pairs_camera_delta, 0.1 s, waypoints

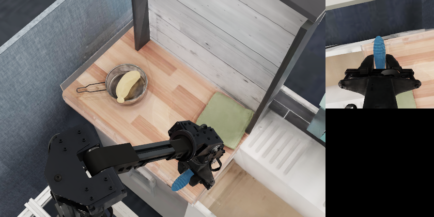R 54 132 836, -15 50 85, -63 -72 31, 22. Camera 885, 0 -40 -92

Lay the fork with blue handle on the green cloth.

position x=+12 y=-17 z=+11 rotation rx=+2.5 ry=-3.9 rz=-9.0 grip=-22
